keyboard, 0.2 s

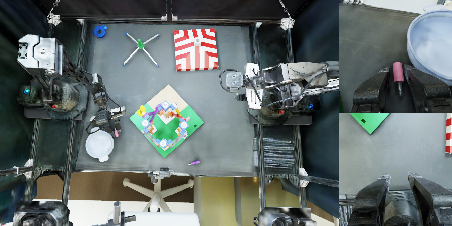R 244 724 204, -33 95 1, 3 -1 100, 24. L -247 923 74, 26 49 -83, -95 0 -30, 20. Camera 935, 0 98 18, 100 0 0

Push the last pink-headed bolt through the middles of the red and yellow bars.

L> a1 s1 x2
